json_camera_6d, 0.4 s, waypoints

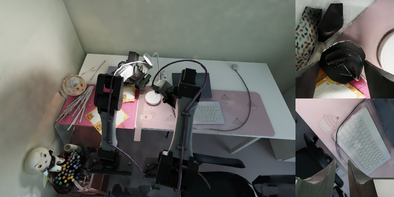R 140 36 757, -14 12 98, 56 -81 18, 19. L -51 -95 1021, 37 13 92, 70 61 -37, 70. Camera 856, 1 -56 -83
{"right": {"position": [0.140, 0.036, 0.757], "rotation": [-0.817, -0.575, -0.048, 0.559, -0.809, 0.181], "gripper": 0.019}, "left": {"position": [-0.051, -0.095, 1.021], "rotation": [0.608, -0.783, -0.131, 0.702, 0.608, -0.371], "gripper": 0.070}}

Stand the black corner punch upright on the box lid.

{"right": {"position": [0.140, 0.036, 0.757], "rotation": [-0.817, -0.574, -0.050, 0.557, -0.810, 0.182], "gripper": 0.020}, "left": {"position": [-0.110, -0.164, 1.008], "rotation": [0.520, -0.833, -0.188, 0.788, 0.553, -0.271], "gripper": 0.029}}
